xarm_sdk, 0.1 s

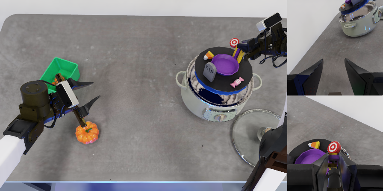R 491 -338 272, 59 48 -65, 59 -81 -7, 19. L 350 124 226, 61 -71 -36, -78 -45 -44, 42. Camera -39 -15 904, 48 -2 -88, -1 -100 1
right.set_servo_cartesian([491.1, -338.3, 272.2, -174.2, -49.0, 31.6])
right.set_gripper_position(183)
left.set_servo_cartesian([350.0, 123.8, 225.9, -129.6, -55.6, -104.8])
left.set_gripper_position(406)

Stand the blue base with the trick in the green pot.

right.set_servo_cartesian([493.7, -341.5, 267.0, -173.0, -49.8, 30.6])
right.set_gripper_position(0)
left.set_servo_cartesian([350.1, 123.8, 226.0, -129.7, -55.6, -104.7])
left.set_gripper_position(415)
